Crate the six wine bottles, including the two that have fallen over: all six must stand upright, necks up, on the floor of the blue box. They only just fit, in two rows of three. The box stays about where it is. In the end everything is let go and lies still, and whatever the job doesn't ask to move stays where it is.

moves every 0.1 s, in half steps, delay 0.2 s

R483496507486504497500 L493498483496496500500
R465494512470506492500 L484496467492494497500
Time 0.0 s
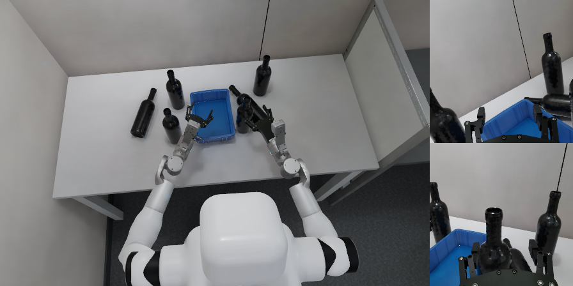C566 R540754395457496590590494543071e597763261 L487756401537497593591522465071e433761264

R457480519468506494495 L481494457492494495500
R464478528470506494495 L479496456490492497500
R471484538468506492490 L481496457490492497500
R477484545468506492492 L481494457492492495500
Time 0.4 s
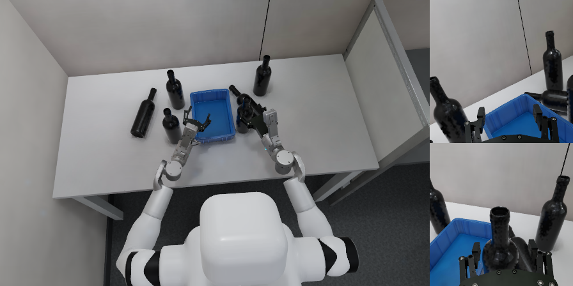C566 R535756398462518591592498539069e592764267 L484755395533501595593519468071e431762258

R486486529484504497463 L479496456490492495500
R493488512498502500467 L477496458488492497500
R500502502500500500460 L475492460490492497495
R498502500500500500467 L473492460490490495495
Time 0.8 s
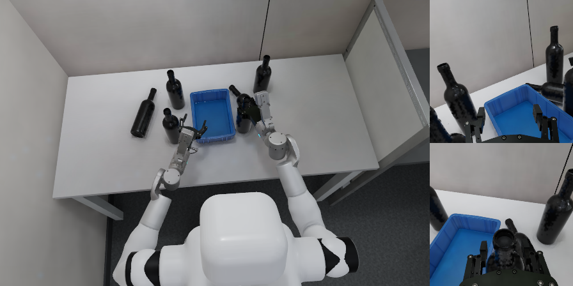C566 R532753404466534588593500536041e585763280 L479755386527507596595514472071e430761250

R498472500500500500474 L470494464488490495500
R498442500500500500474 L472492468488490497500
R500416502502500502474 L474490476490492497500
R502406504e501482546 L477492482492494497500
